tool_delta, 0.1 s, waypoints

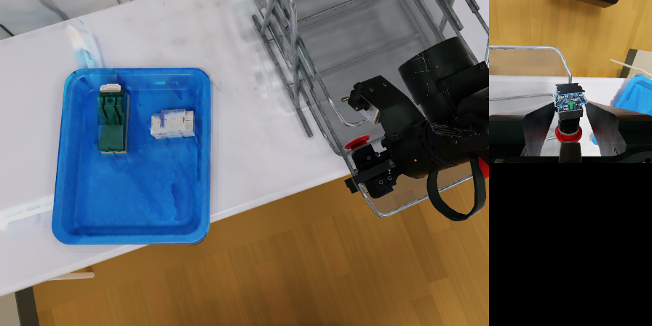R 171 584 127, -27 96 -1, -87 -25 -43, 40. L -197 500 -98, -32 15 94, -95 3 -32, 86. Camera 749, 0 97 23, 100 0 0

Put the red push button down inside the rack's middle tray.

R503470492499500499460
